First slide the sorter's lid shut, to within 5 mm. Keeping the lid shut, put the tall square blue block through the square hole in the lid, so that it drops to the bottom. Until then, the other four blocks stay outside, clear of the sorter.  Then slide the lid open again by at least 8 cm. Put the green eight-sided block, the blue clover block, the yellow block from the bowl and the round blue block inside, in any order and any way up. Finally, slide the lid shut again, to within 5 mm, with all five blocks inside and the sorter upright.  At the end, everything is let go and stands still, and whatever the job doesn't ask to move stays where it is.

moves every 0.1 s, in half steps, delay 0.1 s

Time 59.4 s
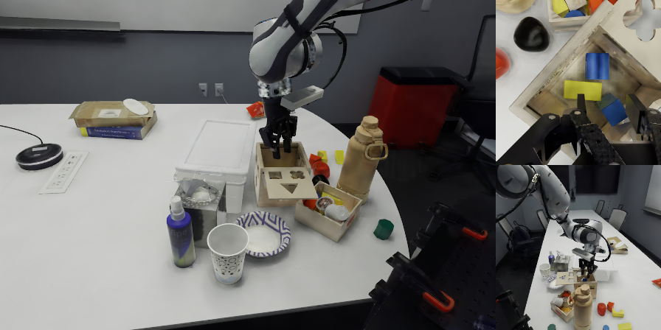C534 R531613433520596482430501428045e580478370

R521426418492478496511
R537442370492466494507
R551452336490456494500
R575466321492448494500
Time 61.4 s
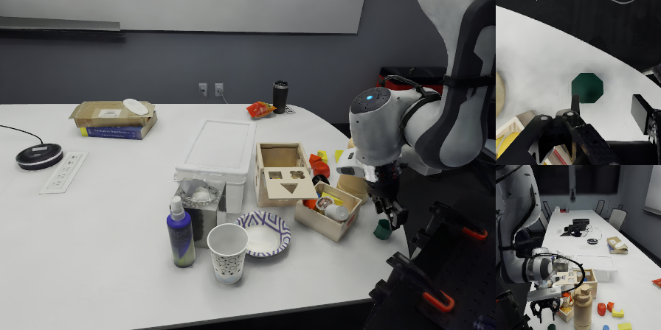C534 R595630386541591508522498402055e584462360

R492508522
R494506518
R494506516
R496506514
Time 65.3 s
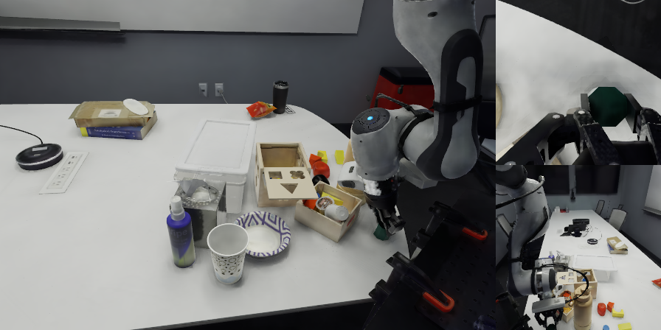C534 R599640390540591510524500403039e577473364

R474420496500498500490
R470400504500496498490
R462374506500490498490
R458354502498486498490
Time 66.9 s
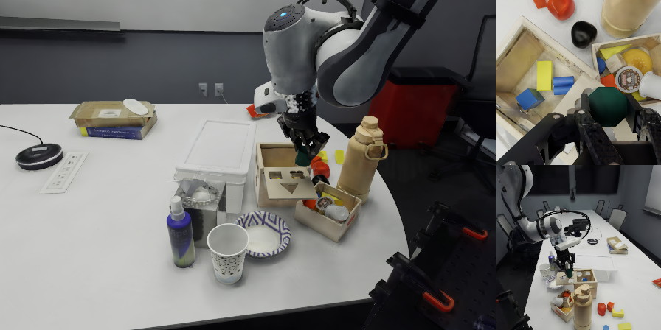C534 R541597413528591531568505426039e587452348

R423510589490484494490
R447524572490488494490
R476534546490492494490
R494538528490496496490
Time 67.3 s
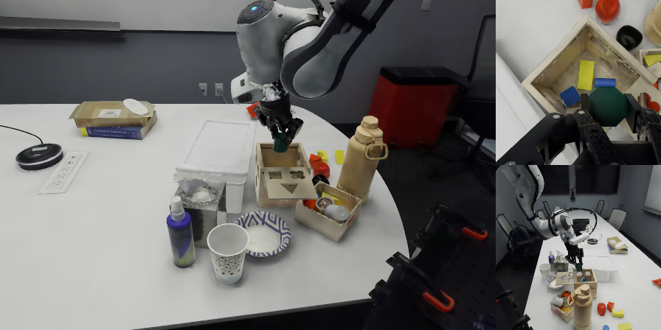C534 R529597426526590534574504433039e582459353

R500526512490498496490
R500512506492498498490
R498500504494498498490
R498494502494498498490
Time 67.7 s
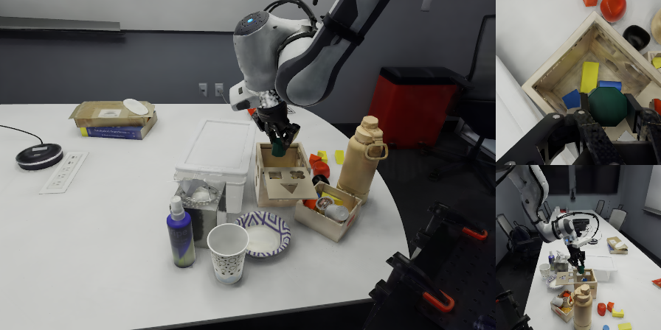C534 R529602429527590533575502434039e579463356

R498494502494498498490
R500494502494498498490
R500496500494500498490
R502498498494502498490
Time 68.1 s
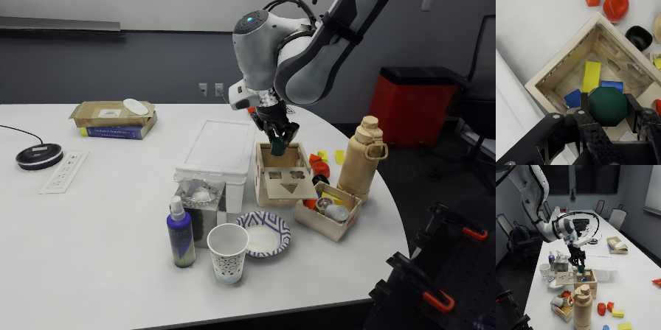C534 R528602429527590533576501435039e580463357

R502500496
R502500496
hold
hold
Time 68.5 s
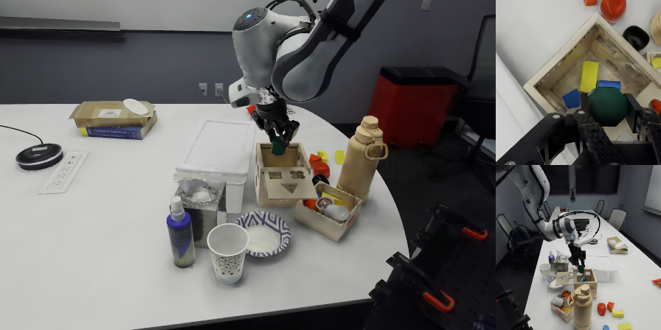C534 R528601429528591531576499434039e580463357

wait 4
R500514508
R502528516
R512560526
R520586536
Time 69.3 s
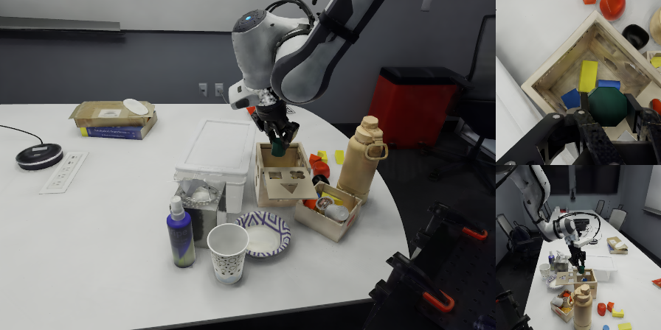C534 R529603429528591530575498434039e580465358

R526606544
R526616550504496504490
R522610550506496504490
R518598548506496504490
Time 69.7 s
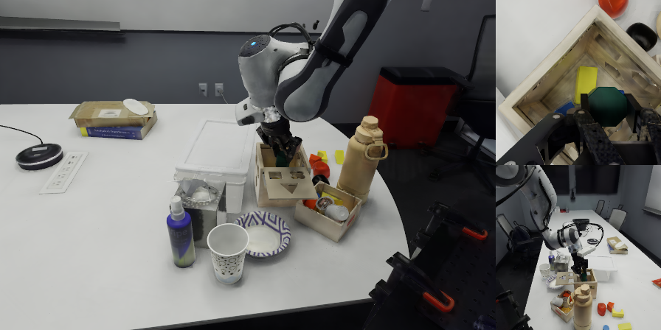C534 R534617433530591528574496433039e577472364

R510572538508496504490
R504552530508496504490
R498528522508496504490
R496512516508498504490
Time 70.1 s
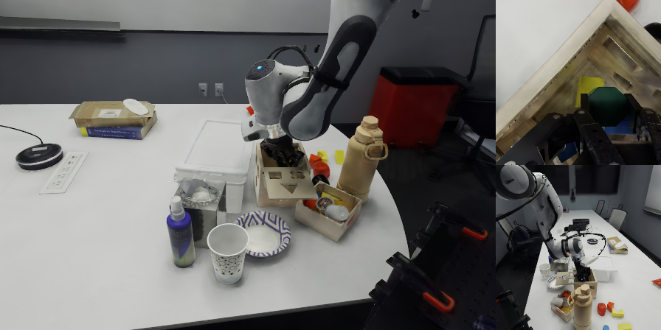C534 R537628436530592527575496434039e575481368

R494502514508498504514
R494498512508498504506
R494498512508498504506
R496498510508496504500
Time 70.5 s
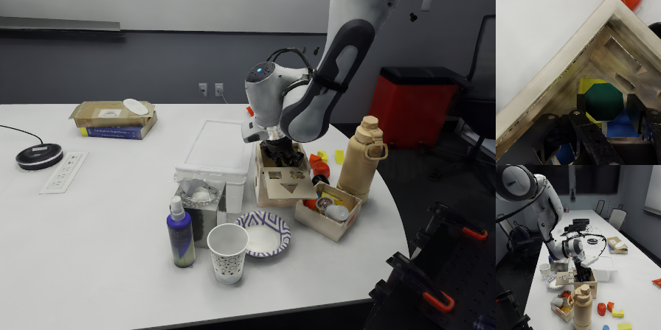C534 R537629437529591528575496433045e575482369

R496500508506498504500
hold
hold
R502500496
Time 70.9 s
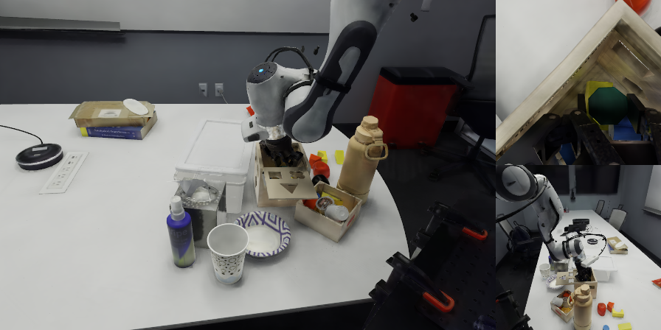C534 R536629439527591531575500434044e575482369

R502500494
R502498494
R502498496
R502498496
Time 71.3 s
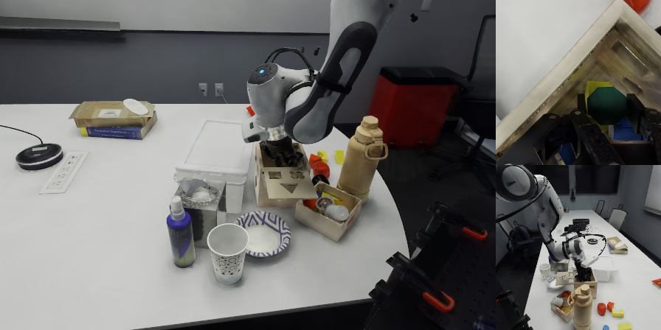C534 R536629439527591531575500434044e574482369

R502498498
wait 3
R500496500
R500484490
R500472480
R492438470
R482410464
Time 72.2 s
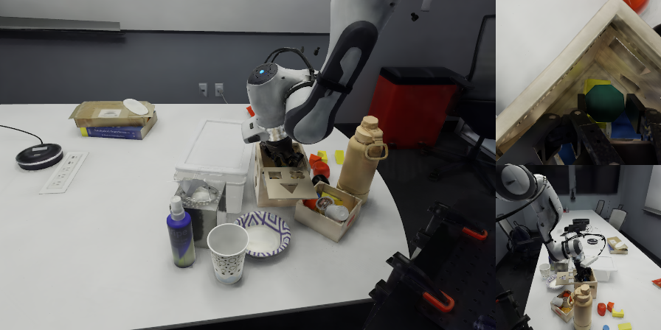C534 R536628437527591531575500434044e574481368

R480396462
R484394460
R500410466496508496500
R512426474494512496500
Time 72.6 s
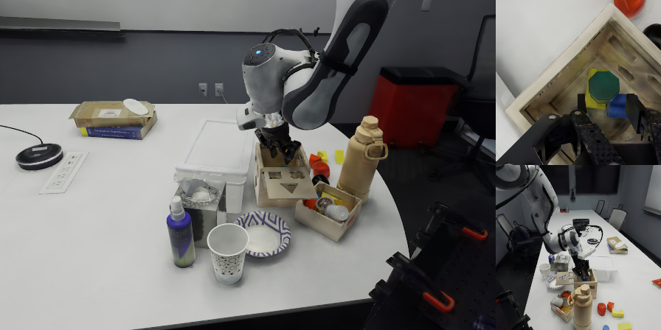C534 R531616434525591533577502436044e576473363

R546444504494528498500
R574454533492540498500
R605470571490564502500
R625482601490584504500
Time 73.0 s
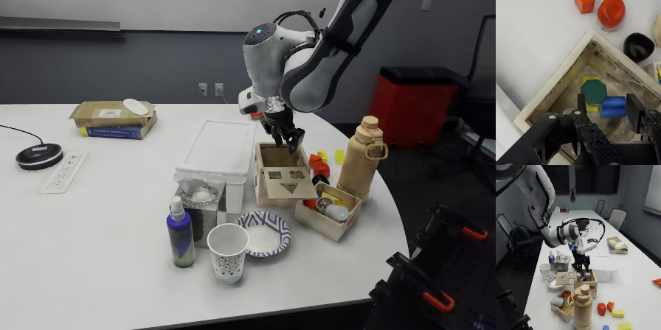C534 R536608436529591529568502427044e580467362

R639494609492600508500
R639504603492610510500
R639516583492614510500
R635524567492616510500
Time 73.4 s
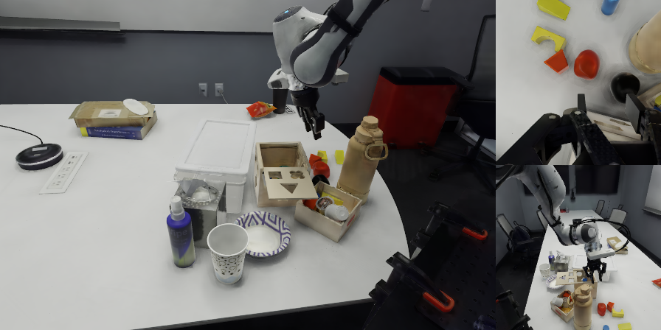C534 R559604451536593512526502403044e588468368

R640528549494616512500
R642530537496616512500
R636552521496610512500
R628572509498602510500
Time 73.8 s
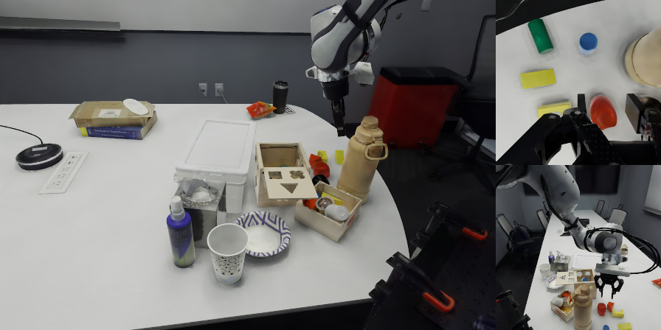C534 R583607459531595492468503405044e596472376

R590594497496584508500
R556610488498568508500
R518598492500546508500
R498582496500532506500
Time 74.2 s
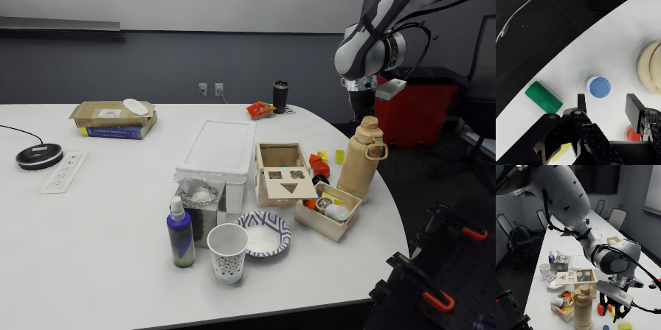C534 R600618457524595481433502426044e602477382

R488550502498520506500
R484526508498512506500
R484512512498508506500
R486508510498506506500
